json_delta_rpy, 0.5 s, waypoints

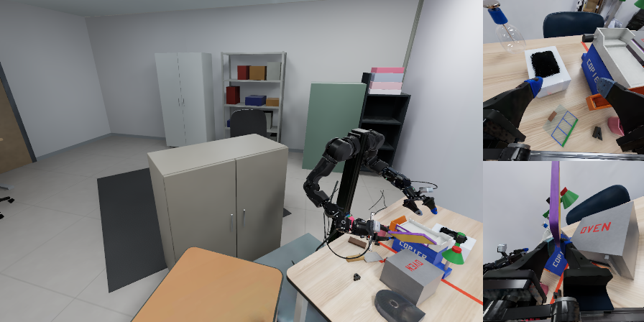R 321 -164 189, 82 57 -2, 42 -62 -66, 8. L 325 212 150, 84 -35 -42, -33 -94 10, 95. Camera 590 -1112 843, -76 52 -39, 56 83 0

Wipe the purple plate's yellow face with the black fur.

{"right": {"position": {"x": -12.7, "y": 5.2, "z": -1.7}, "rotation": {"roll": -57.7, "pitch": -31.0, "yaw": 20.2}, "grip": 0.00}, "left": {"position": {"x": 57.2, "y": 18.7, "z": -5.1}, "rotation": {"roll": 8.1, "pitch": 14.0, "yaw": 12.8}}}
